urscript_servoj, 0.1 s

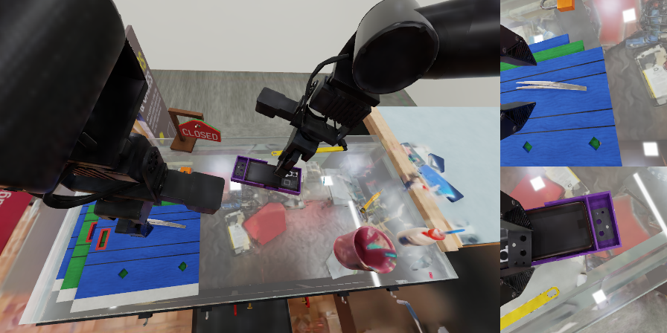R joints 67 -143 -63 -107 -103 59 -3, 414 -111 219, 8 15 -99, 89 -46 0, 45. L joints 43 148 50 -141 89 66 -12, 280 203 262, 4 21 -98, -99 15 0, 45. Camera 164 26 656, 50 -10 -86, -8 -99 7
servoj([1.1720, -2.4993, -1.0921, -1.8681, -1.7970, 1.0307, -0.0575]) # right
rq_move(144) # right
servoj([0.7481, 2.5891, 0.8686, -2.4634, 1.5484, 1.1517, -0.2025]) # left
rq_move(143) # left

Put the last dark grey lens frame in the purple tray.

servoj([1.1788, -2.5835, -1.1124, -1.8252, -1.7978, 1.0300, -0.0370]) # right
rq_move(171) # right
rq_move(145) # left
